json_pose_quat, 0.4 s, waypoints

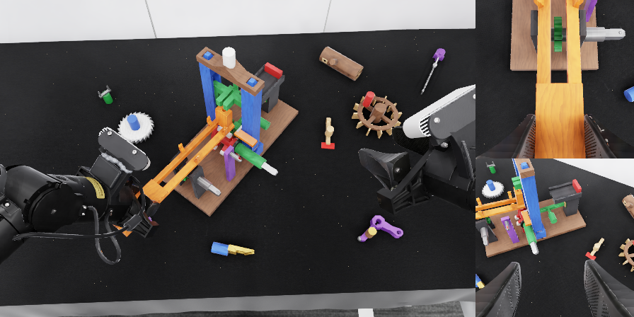R 224 -177 296, 67 41 -61, 51 -86 -2, 48. L 239 149 130, 33 -29 -90, -65 -76 1, 36. Camera 2 -3 704, 47 0 -88, -4 -100 -2
{"right": {"position": [0.224, -0.177, 0.296], "rotation": [0.125, -0.867, -0.234, -0.423], "gripper": 0.048}, "left": {"position": [0.239, 0.149, 0.130], "rotation": [0.082, 0.913, -0.337, 0.213], "gripper": 0.036}}

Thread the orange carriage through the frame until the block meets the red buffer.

{"right": {"rotation": [0.123, -0.870, -0.230, -0.419]}, "left": {"position": [0.250, 0.140, 0.131], "rotation": [0.082, 0.911, -0.339, 0.221], "gripper": 0.000}}
